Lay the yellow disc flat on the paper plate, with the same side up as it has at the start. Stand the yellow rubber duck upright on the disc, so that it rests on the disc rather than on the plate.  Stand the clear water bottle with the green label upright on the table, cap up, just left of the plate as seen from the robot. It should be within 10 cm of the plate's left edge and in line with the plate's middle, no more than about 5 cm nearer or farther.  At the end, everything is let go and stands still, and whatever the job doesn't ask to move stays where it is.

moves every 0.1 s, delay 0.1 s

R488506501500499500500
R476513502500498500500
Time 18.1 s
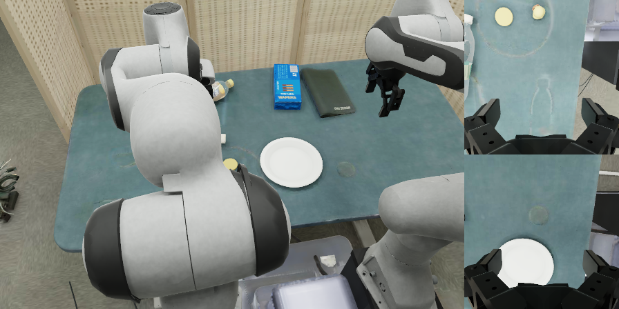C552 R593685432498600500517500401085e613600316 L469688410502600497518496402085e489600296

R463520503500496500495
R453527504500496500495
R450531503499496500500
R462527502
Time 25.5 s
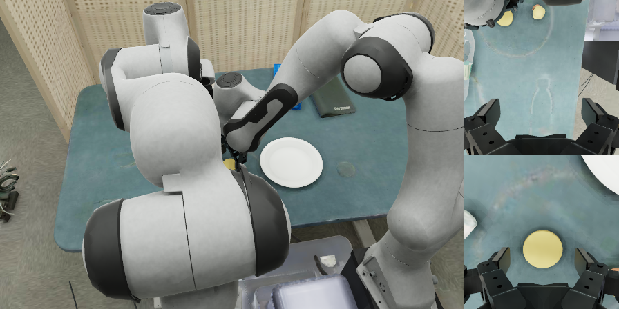C552 R498755439500600500563499422068e571614393 L469688410502600497518496402085e489600296

R497508501
R497508501
R498507501
R499508501
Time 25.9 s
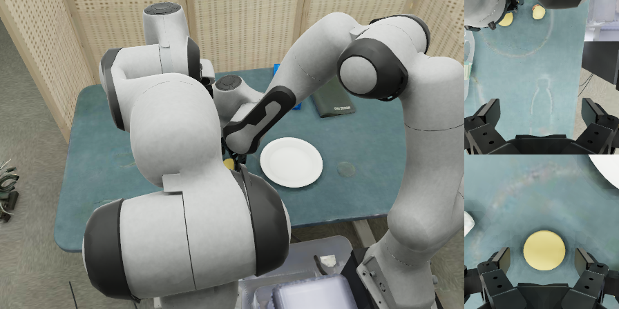C552 R497757439500600500563499422068e569616394 L469688410502600497518496402085e489600296

R499508501
R499507501
R499508501
R499508501
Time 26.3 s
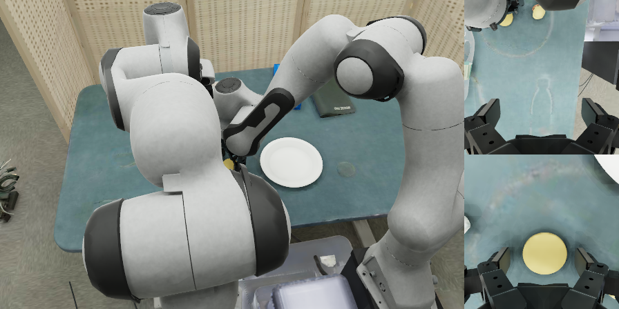C552 R497760439500600500563499422068e569617395 L469688410502600497518496402085e489600296

R499507501
R499506501
R499506501
R499507501
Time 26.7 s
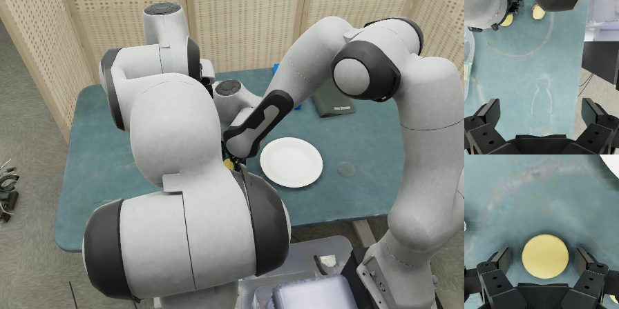C552 R497761439500600500563499422068e568618396 L469688410502600497518496402085e489600296

R499509501
R499511500
R500500500
hold
R500499500
hold
R501496500
R501493500
R501493499
R501493499
R501493499
R501494499
R502494498
R502494498
R502494498
R502494498
R502494498
R502494498
R502494498
R502495498
R503496497
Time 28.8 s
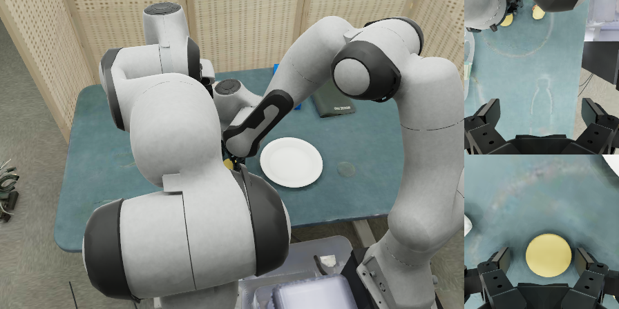C552 R496760440500600501563501422068e568618396 L469688410502600497518496402085e489600296

R503497496
R504499496
R504499495
R504499495
R504499495
R504499495
R504499495
R504499495
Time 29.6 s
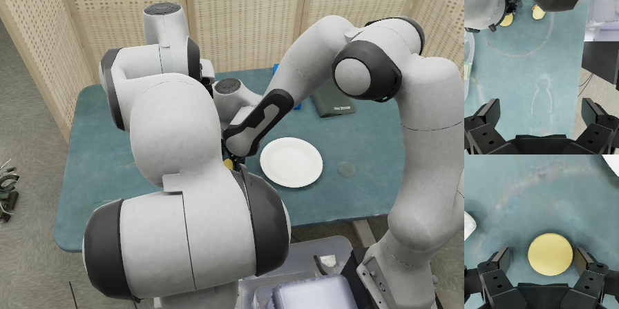C552 R496760440500600501563501422068e568617395 L469688410502600497518496402085e489600296

R503499496
R502499497
R502500499
hold
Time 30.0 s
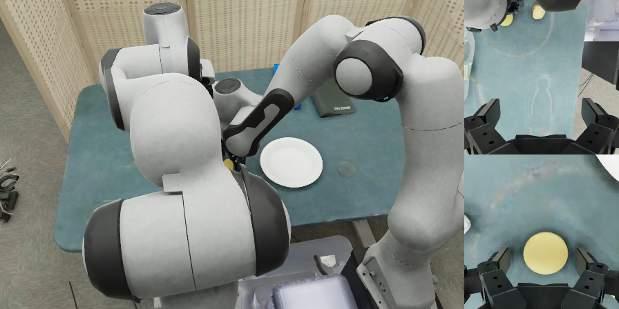C552 R497759439500600500563500422068e568617395 L469688410502600497518496402085e489600296

hold
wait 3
R500500500500499500460
R500500500500499500460
R500500500500499500460
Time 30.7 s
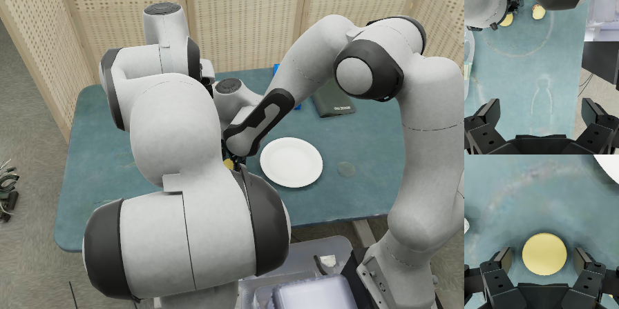C552 R497759439501600500563499422056e569617395 L469688410502600497518496402085e489600296

R500500500500499500460
R500500500500499500460
R500501500500500500460
R500501500500500500460
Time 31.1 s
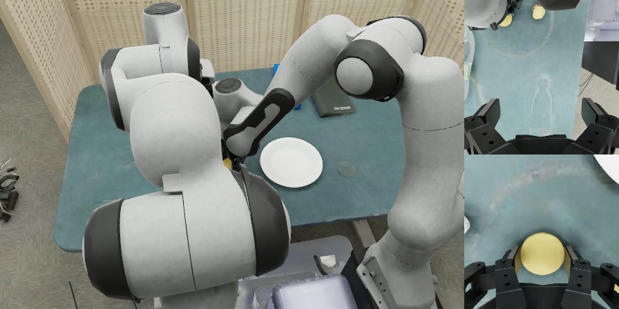C552 R497759439501600500563499422044e569617395 L469688410502600497518496402085e489600296

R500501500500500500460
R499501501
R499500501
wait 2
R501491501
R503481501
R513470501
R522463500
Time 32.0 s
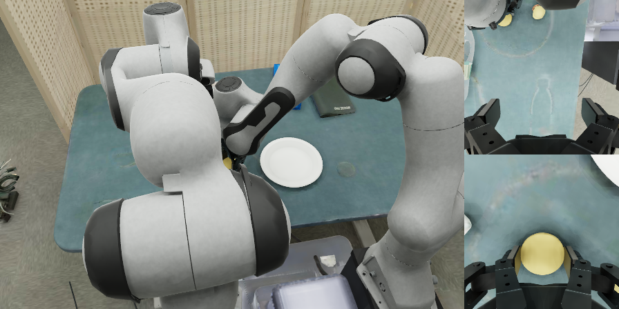C552 R498755439500600499563499422041e572614393 L469688410502600497518496402085e489600296

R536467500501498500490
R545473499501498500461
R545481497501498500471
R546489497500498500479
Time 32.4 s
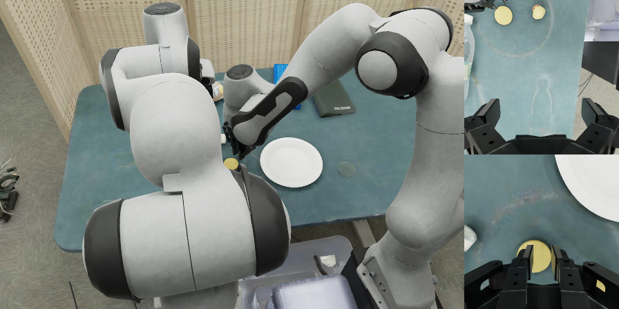C552 R508748440501600499564499423012e577608389 L469688410502600497518496402085e489600296

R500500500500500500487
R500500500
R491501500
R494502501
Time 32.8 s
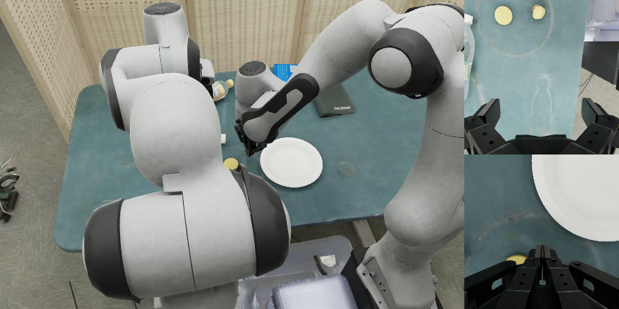C552 R513746439501600499565498424001e580606387 L469688410502600497518496402085e489600296

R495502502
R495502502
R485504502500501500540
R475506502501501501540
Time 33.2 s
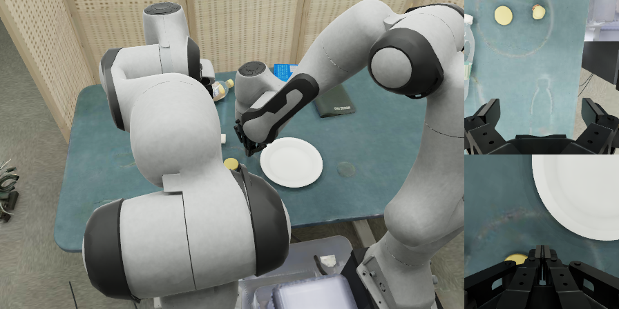C552 R513746439501600499565498424004e580606387 L469688410502600497518496402085e489600296

R465511502501501501540
R460516502501502501540
R462523504501502500540
R469527507501502500537
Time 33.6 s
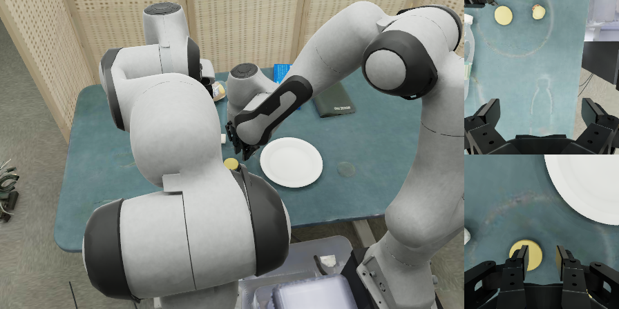C552 R504748437500600499565499424039e577608389 L469688410502600497518496402085e489600296

R477526510502502500528
R484525512502502499519
R488522512503501500510
R489520512503501500500
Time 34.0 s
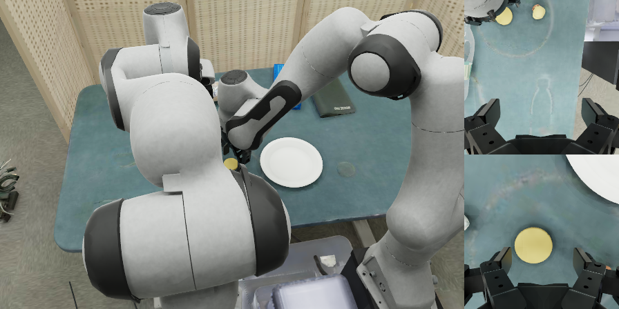C552 R500753437500600497564498423067e573612392 L469688410502600497518496402085e489600296

R490518511504501500500
R491516510504501500500
R491515510504500500500
R492515509503500500500
